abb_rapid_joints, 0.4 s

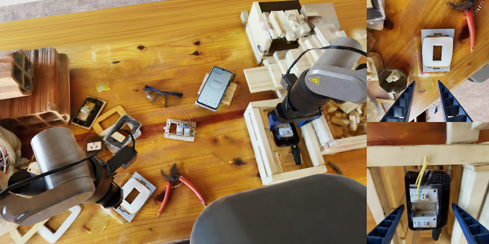R joints -92 -84 100 -102 79 -66 131, 335 -323 88, -7 1 -100, -7 -100 0, 84. L joints -78 82 -75 -135 -92 -75 -113, 251 220 115, 0 0 -100, -76 -65 0, 39. Camera 139 44 783, 37 -8 -92, -22 -98 0
T_ROB_R: MoveAbsJ [-91.7,-84.1,99.9,-102.5,79.3,-66.0,130.7], vmax, fine, tool0;
T_ROB_R: g_MoveTo 84.2;
T_ROB_L: MoveAbsJ [-77.9,81.9,-74.9,-134.9,-92.2,-75.3,-112.8], vmax, fine, tool0;
T_ROB_L: g_MoveTo 38.8;

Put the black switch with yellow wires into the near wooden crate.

T_ROB_R: MoveAbsJ [-93.4,-85.3,99.0,-103.0,78.1,-68.5,130.2], vmax, fine, tool0;
T_ROB_R: g_MoveTo 84.8;
T_ROB_L: g_MoveTo 39.6;
